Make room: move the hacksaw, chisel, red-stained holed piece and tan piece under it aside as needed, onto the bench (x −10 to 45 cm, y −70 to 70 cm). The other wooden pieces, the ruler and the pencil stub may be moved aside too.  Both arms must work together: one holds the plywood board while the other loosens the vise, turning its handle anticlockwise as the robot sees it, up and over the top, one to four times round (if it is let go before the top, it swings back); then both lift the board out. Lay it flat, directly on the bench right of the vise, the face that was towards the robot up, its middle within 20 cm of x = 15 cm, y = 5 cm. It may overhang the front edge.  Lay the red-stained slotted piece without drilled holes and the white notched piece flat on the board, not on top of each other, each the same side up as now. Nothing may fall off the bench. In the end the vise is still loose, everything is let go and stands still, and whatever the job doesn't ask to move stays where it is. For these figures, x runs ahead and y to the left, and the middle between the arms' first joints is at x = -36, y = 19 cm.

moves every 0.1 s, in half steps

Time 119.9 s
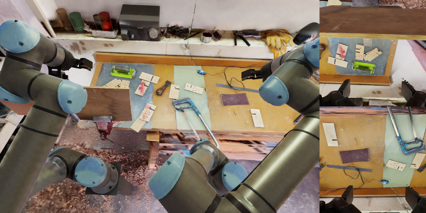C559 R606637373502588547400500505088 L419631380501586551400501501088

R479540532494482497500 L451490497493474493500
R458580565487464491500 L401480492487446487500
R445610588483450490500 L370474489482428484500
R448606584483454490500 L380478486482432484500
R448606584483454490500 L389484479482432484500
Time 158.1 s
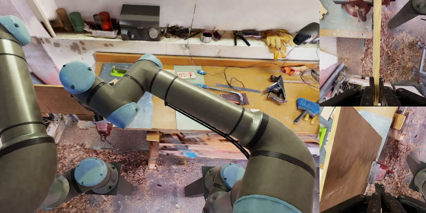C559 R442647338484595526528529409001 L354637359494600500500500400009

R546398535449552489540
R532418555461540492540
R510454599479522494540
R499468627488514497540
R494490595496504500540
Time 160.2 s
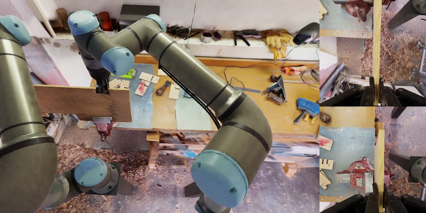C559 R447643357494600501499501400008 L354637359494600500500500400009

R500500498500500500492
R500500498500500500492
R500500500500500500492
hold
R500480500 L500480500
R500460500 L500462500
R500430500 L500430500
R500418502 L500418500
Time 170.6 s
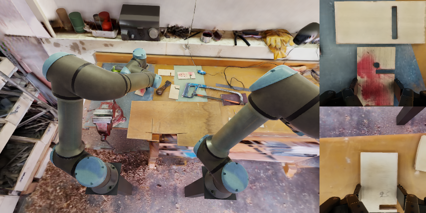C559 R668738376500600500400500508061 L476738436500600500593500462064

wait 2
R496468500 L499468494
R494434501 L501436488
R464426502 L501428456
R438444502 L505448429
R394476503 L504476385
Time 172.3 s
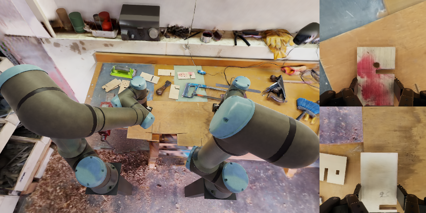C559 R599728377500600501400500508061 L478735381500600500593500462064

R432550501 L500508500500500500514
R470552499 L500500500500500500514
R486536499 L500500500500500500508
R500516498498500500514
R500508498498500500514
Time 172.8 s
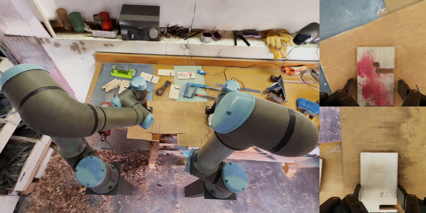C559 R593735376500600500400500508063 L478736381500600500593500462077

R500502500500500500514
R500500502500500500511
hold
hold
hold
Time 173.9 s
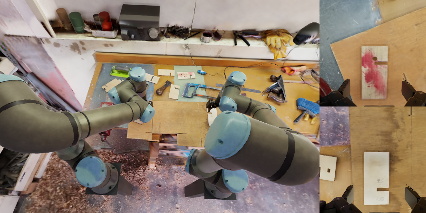C559 R593716377500600500400500508087 L478717381500600500593500463088

R502400500 L500400502
R500446500 L500446502
R500476500 L502474502
hold
hold
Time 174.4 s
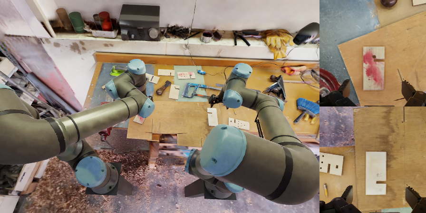C559 R593707377500600501400500508088 L478707381500600500593500463088

hold
hold
hold
hold
hold
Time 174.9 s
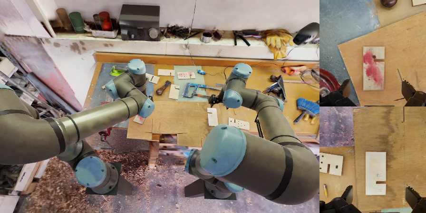C559 R593707377500600501400500508088 L478707381500600500593500463088

hold
hold
hold
hold
hold
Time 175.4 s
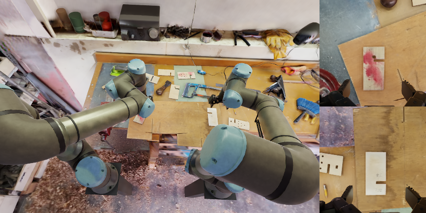C559 R593707377500600501400500508088 L478707381500600500593500463088

done
